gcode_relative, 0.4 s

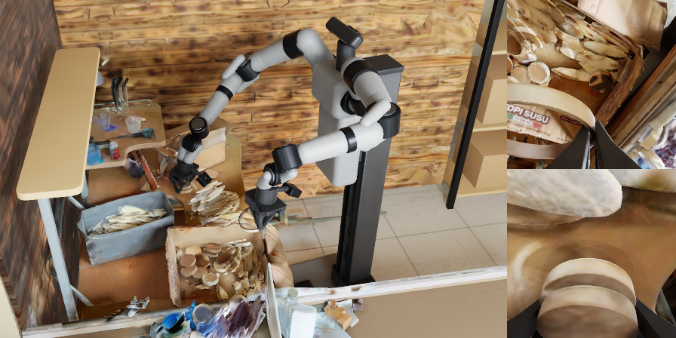R 500 -204 13, 13 -15 -98, 77 64 0, 49. L 410 381 264, 12 0 -99, -27 96 -4, 4. Camera 838 1498 1267, -28 -78 -56, -94 34 0

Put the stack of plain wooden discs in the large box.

T1 G91 G1 X0.3 Y0.7 Z1.2 A0.0 B0.1 C-0.2 S5.8
T2 G91 G1 X-0.1 Y0.3 Z0.0 A0.0 B0.0 C0.0 S0.0
